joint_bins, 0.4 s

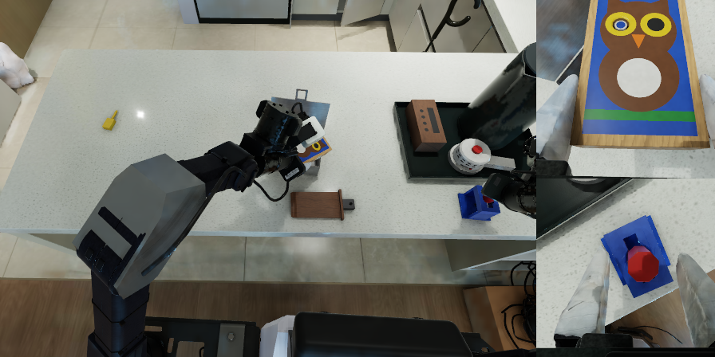R joints -11 100 -54 14 -8 16, 347 -413 93, 42 -22 -88, -47 -88 -1, 44. L joints -35 118 -81 4 -1 26, 413 29 125, 55 -44 -71, -78 -57 -25, 76. Camera 72 74 691, 43 2 -90, 4 -100 0

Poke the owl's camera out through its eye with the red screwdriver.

128 131 136 117 128 128 105 128 128 128 128 128 128 94
